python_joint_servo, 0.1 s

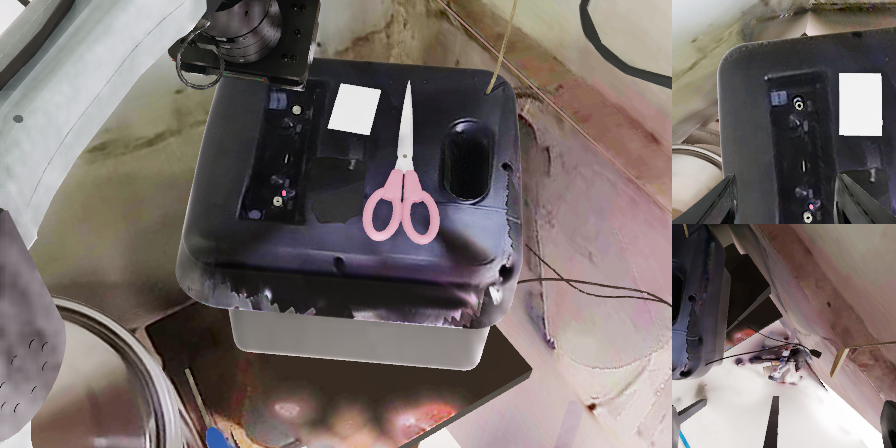R joints -13 76 99 -85 -7 -10, 270 -272 392, 50 0 -87, -1 -100 -1, 98. L joints -24 105 106 -62 -6 -10, 416 63 298, 47 -9 -88, -21 -98 -1, 49. Camera -117 17 822, 58 -2 -82, -2 -100 1
right.servo_j([-0.226, 1.326, 1.734, -1.475, -0.116, -0.182])
right.gripper.move(0.098)
left.servo_j([-0.417, 1.836, 1.846, -1.088, -0.107, -0.181])
left.gripper.move(0.049)

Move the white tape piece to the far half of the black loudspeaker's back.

left.servo_j([-0.416, 1.843, 1.858, -1.092, -0.103, -0.182])
